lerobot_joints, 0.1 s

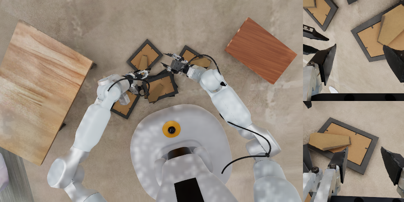R joints -61 68 9 82 -4 -11 -31, 467 -75 151, 54 58 -61, 77 -63 9, 47. L joints 21 -51 39 -82 73 -40 21, 441 41 171, 13 -54 -83, 14 84 -52, 66. Camera 467 -19 1162, -20 8 -98, -31 -95 -1
{"right_j1.pos": -60.6, "right_j2.pos": 68.2, "right_j3.pos": 8.9, "right_j4.pos": 82.2, "right_j5.pos": -4.4, "right_j6.pos": -10.7, "right_j7.pos": -30.8, "right_grip.pos": 49, "left_j1.pos": 21.4, "left_j2.pos": -51.2, "left_j3.pos": 39.5, "left_j4.pos": -82.2, "left_j5.pos": 72.7, "left_j6.pos": -40.4, "left_j7.pos": 20.6, "left_grip.pos": 69}

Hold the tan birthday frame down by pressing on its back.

{"right_j1.pos": -55.6, "right_j2.pos": 69.8, "right_j3.pos": 5.9, "right_j4.pos": 75.4, "right_j5.pos": -5.8, "right_j6.pos": -12.0, "right_j7.pos": -33.3, "right_grip.pos": 48, "left_j1.pos": 16.4, "left_j2.pos": -54.9, "left_j3.pos": 50.6, "left_j4.pos": -80.7, "left_j5.pos": 79.7, "left_j6.pos": -35.2, "left_j7.pos": 25.0, "left_grip.pos": 68}
